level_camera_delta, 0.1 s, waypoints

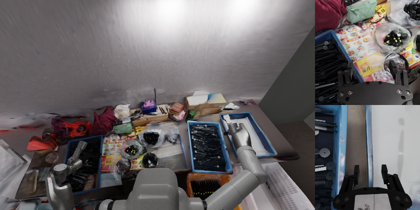R 574 1078 660, 29 86 43, 94 -34 5, 42. L -437 968 447, 33 59 73, 93 -6 -37, 70. Camera 1206, -1 74 67, 100 1 0

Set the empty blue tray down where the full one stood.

R495478487501499501501
